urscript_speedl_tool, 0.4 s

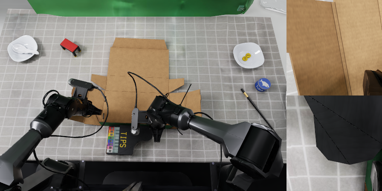R 36 801 168, 0 100 0, 4 0 100, 3. L -222 782 233, 7 96 26, 96 0 -27, 0. Camera 856, -2 94 34, 100 2 0

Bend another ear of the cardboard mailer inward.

speedl(in_tool([0.000, 0.000, 0.000, 0.00, 0.00, 0.00]), a=5) # right
rq_move(255) # right
speedl(in_tool([0.073, -0.068, -0.013, -0.37, 0.12, -0.14]), a=5) # left
rq_move(168) # left
